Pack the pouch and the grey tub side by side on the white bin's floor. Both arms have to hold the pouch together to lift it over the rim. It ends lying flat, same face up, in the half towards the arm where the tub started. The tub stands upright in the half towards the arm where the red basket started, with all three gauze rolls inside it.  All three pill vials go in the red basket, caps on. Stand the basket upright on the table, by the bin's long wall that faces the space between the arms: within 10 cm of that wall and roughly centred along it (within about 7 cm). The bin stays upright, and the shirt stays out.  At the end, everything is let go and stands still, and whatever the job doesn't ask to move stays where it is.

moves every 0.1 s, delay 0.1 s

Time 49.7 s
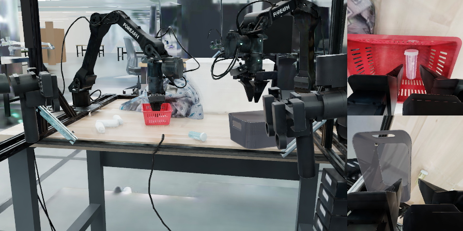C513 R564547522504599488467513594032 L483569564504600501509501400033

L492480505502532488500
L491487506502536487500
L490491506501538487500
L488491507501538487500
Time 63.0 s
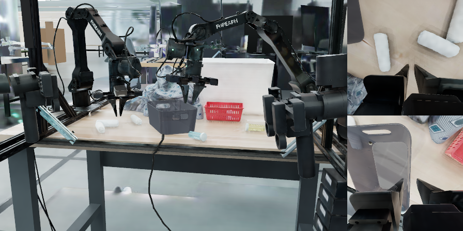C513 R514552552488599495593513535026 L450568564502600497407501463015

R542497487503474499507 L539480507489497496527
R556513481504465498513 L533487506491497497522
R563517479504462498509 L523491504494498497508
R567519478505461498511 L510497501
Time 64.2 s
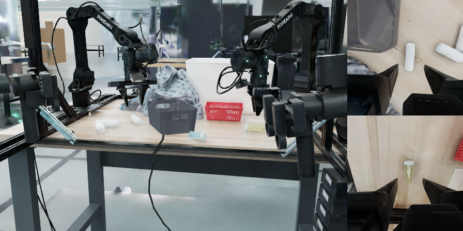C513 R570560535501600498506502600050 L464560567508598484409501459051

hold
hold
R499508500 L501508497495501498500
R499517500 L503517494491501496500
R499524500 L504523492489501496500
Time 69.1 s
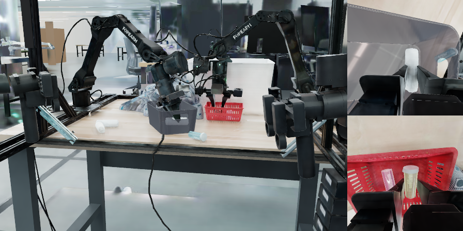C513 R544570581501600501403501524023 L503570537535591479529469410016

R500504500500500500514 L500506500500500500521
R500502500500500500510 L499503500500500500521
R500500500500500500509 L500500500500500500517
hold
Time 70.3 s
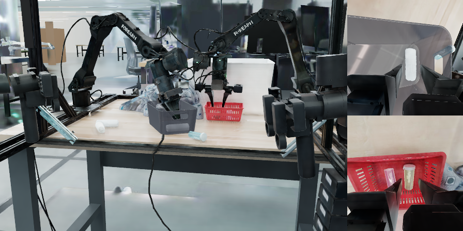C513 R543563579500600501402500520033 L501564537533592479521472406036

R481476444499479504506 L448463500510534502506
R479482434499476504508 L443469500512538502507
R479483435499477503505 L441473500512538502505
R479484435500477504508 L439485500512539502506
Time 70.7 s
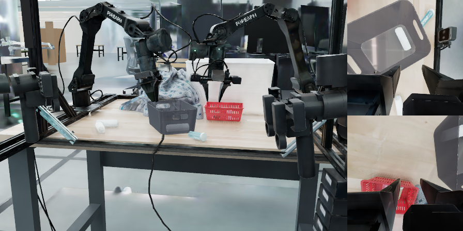C513 R536554558496600499400496492041 L481549536520596480475485404043

R479485435500475504506 L439496501512539503500
R478493434500475504506 L439512501512539503500
R478498434499475504500 L439522500511538502500
R480512439499477504500 L444530501510535502500
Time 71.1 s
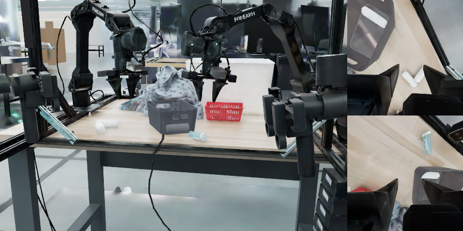C513 R528550532492600496409491459049 L457549535506599488429496430048

R480522443499478504500 L447531500510534502500
R486522460500484502500 L462523501507524501500
R491515473500489502500 L475515501505516501500
R496507489500495501500 L489507501503507501500
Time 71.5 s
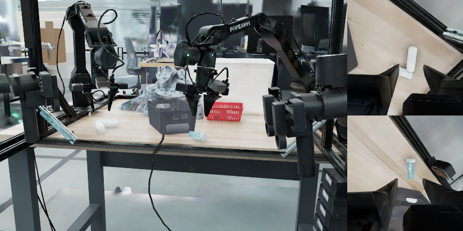C513 R522558512489599493424487437050 L439559535500600498407500464048

R499503497 L496502500
hold
hold
hold
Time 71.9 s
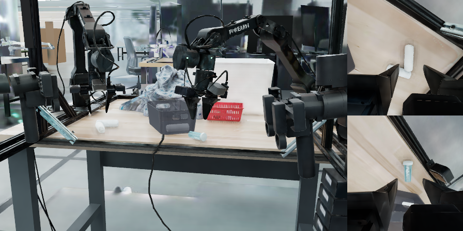C513 R521559510489599492425487435050 L437560535500600500405500468048

R499509499 L501509501
R497518499 L502518501500499500500
R497525499500499499500 L502524501
R498527499 L501525501500498500500
R498524498 L501522501
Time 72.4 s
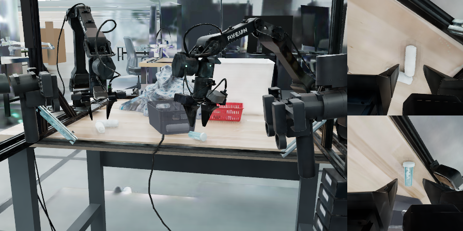C513 R520566510489599492426487434050 L438567535500600500406500467048

R497521498 L501519500
R498513499 L500512500
R499508499 L499508501
R500504500500500500460 L500504500500500500460
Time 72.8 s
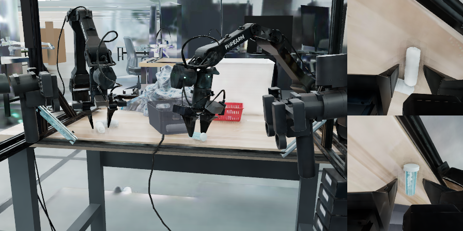C513 R520573510490599492426487434050 L438573535500600500406500466048

R500503500500500500460 L500503500500500500460
R500501500500500500462 L500501500500500500465
R500500500500499500479 L500500501500501500484
R499500499500499500479 L500500500500500500485
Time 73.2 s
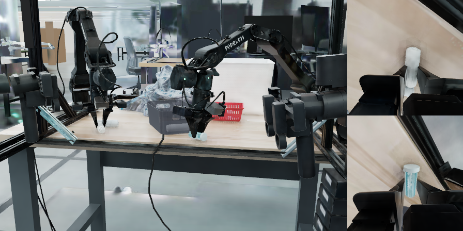C513 R520574510490599492426487434021 L438574535500600500406500466016

R500501500500500500479 L499500501500500500485
L500499500
hold
hold
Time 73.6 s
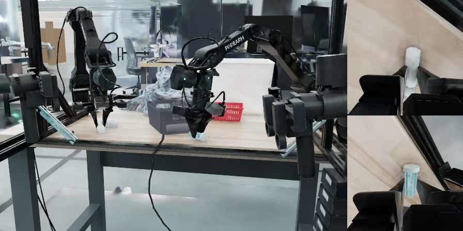C513 R520574510489599492426487434021 L438574535500600500406500466016

hold
R500491500 L499492500500499500490
R500481500500501500490 L500484500500497500490
R508474509500506500490 L506470501500493500490
R517473518500510500490 L510462504500489501490
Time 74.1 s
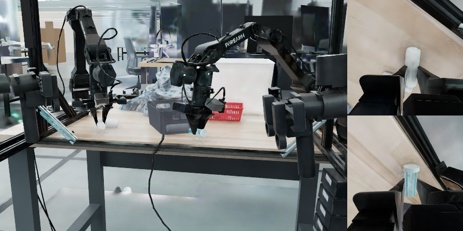C513 R520570510490599493425488435021 L438570535500600499407500463016

R530478535500515500490 L526465510500477500490
R539483546499519500490 L539472515500466500490
R542486552499521500490 L548477518500460500490
R540487554500522500490 L550478519499460500490
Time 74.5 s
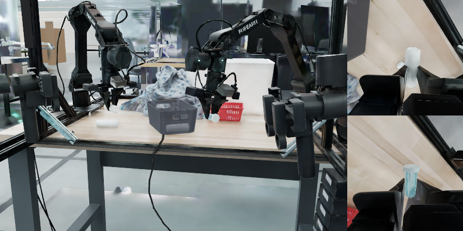C513 R535560527489599495411488456021 L452556541500600500431500428016

R534489559500522500490 L551483519500460501490
R528491562500522501490 L552485519500460501490
R520494566500521501490 L553490520500460501490
R515497567500521500490 L555493520499460500490
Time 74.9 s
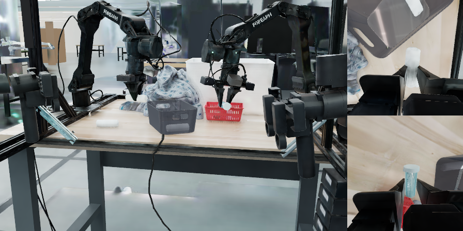C513 R545556548488599498403488481021 L470550548500600500473500404016

R510499568500521500490 L553497520500462500490
R507499566500519501490 L551499518500464501490
R505500548500513500490 L536500513500473501490
R503500531500509500490 L523499508499483500490
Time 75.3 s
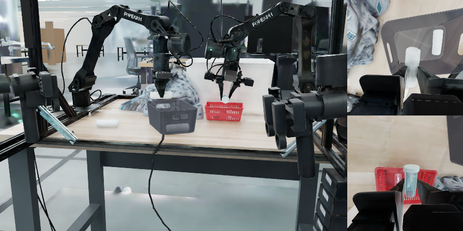C513 R549556574488599502401488509021 L490549556500600500524500403016

R501499513500504500490 L510500504500493500490
R500499505 L503500501
hold
hold
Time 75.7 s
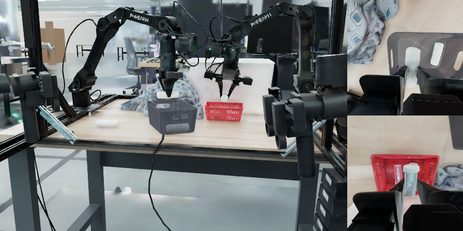C513 R549555579488599503402488514021 L494549557500600500534500406016

hold
hold
R500507499 L500513500
R500516500 L500525500
R500521500 L500534500
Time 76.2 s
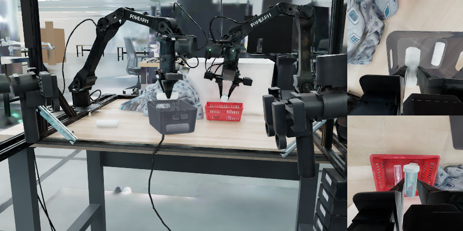C513 R549557579488599503402488514021 L493552557500600500534500406016

R500521500 L500535500
R500518501 L500532500
R499516500 L500527500
R500511500 L500518500
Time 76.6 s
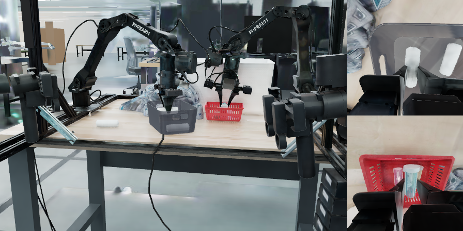C513 R549565579488599503402488514021 L493565558500600500534500406016

R501508500 L500512500
R500503500501500501514 L500505500499500500521
R500500500501500501512 L499502500500500500521
R499500500500500500511 L500500499500500500517
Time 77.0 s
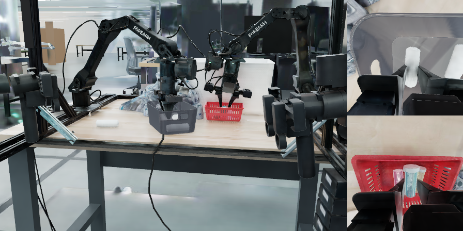C513 R549568579488599503402487514027 L493570558500600500534500406026

hold
hold
hold
hold
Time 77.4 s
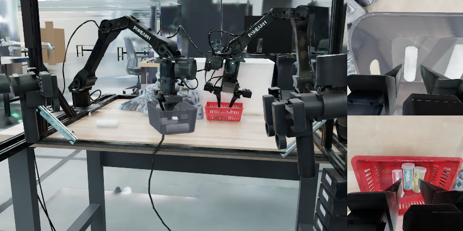C513 R549568579488599503402488514033 L493570558500600500534500406036

R500492501 L500491500
R501485500500499501500 L500482500
R502469492501493502500 L495464500
R505457484501487501500 L491451499500501500500
R506452472502481503500 L473457496500506500505
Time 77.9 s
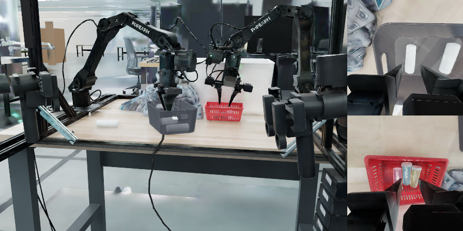C513 R550557576486599503401486505033 L492557557500600500534500406036

R510454464502477503500 L457471494500509500505
R511457462502477503500 L445491491500511499507
R511458465502478503500 L439504490500512499505
R507470475501484502500 L435515490500512500506
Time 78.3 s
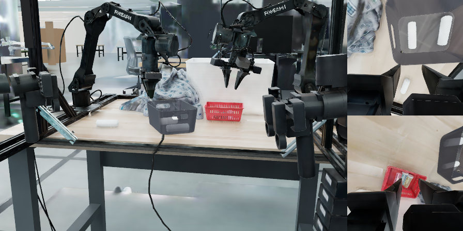C513 R554541564482598500404483478033 L475550555500600500522500402043

R504481484501490502500 L436518491500512500500
R502492494500496501500 L439519492500511500505
R501497497 L442519491499511500500
L457514493499508500500
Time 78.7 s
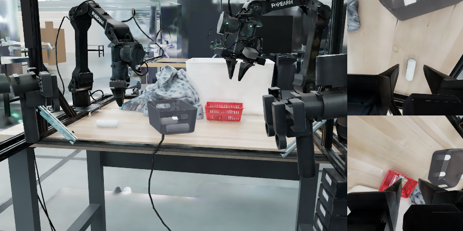C513 R556534558480598498408481466033 L449557551500600501505501400049

L472509496500505500500
L488503498
L496501499
hold
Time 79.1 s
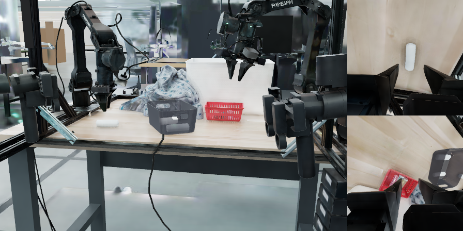C513 R556534558480598498408481466033 L439560549499600501500501400050

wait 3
L501509500
L501518499
L501524499
L501525499
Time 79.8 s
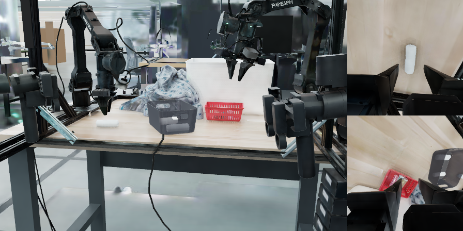C513 R556534558480598498408481466033 L440564549500600500500500400050

L500523500
L500519500
L499512500
L500507500
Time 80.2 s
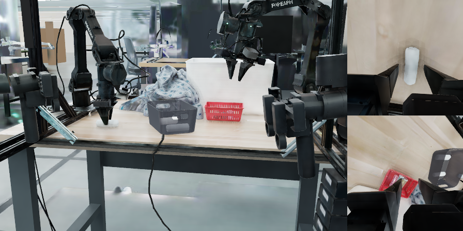C513 R556534558480598498408481466033 L440572549500600500500500400050

L500504500500501500460
L500503500500501500460
L499502500500501500463
L499501500500500500482
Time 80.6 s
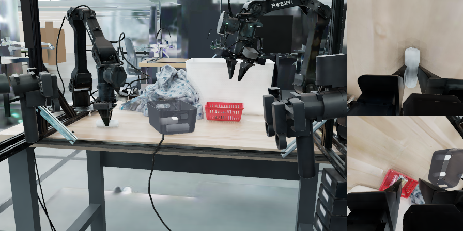C513 R556534558480598498408481466033 L440574549500600500499500400018

L499501500500500501484
L500500500500500501484
L500500501500500500484
hold
hold
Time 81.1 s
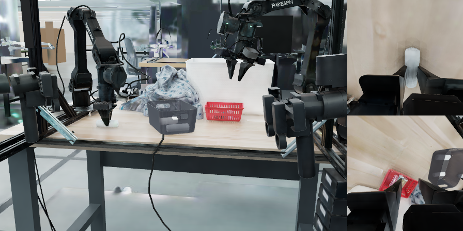C513 R556534558480598498408481466033 L440574549500600500499500400017

hold
L500491499
L500483500
L511466500500497500490
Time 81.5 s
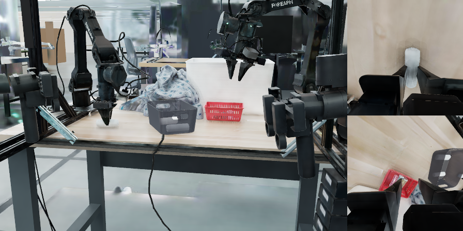C513 R556534558480598498408481466033 L440572549500600500499500400017

L521454500500494500490
L538453499500492500490
L547459499500492500490
L559471499500490499490
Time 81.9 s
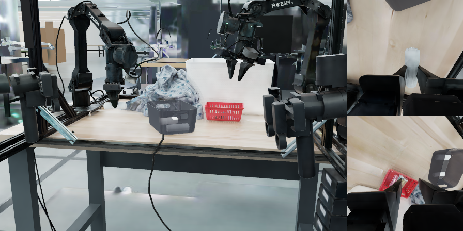C513 R556534558480598498408481466033 L453554549500600500509500400017

L563481498499489499490
L565491499500489500490
L565495499500490500490
L563498498500491500490
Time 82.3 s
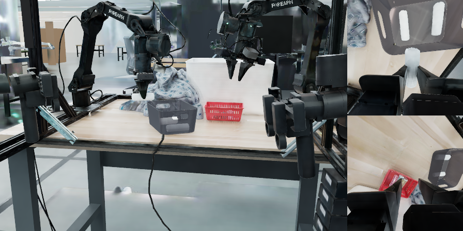C513 R556534558480598498408481466033 L476549548500600500522500403017

L561498499500491500490
L545498499500494500490
L529499499500496500490
L512500499
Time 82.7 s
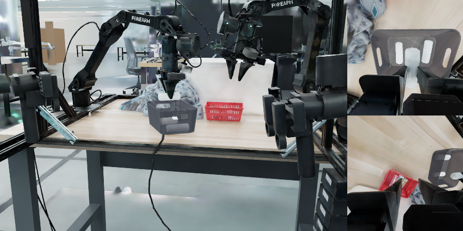C513 R556534558480598498408481466033 L498549548499600500533500405017

L504499499
hold
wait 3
L500513500
L500528500
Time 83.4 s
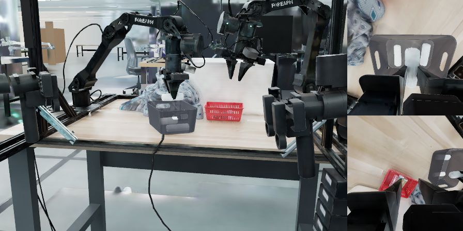C513 R556534558480598498408481466033 L498550548499600500533500406017

L501536500
L501537500
L500533500
L500530500
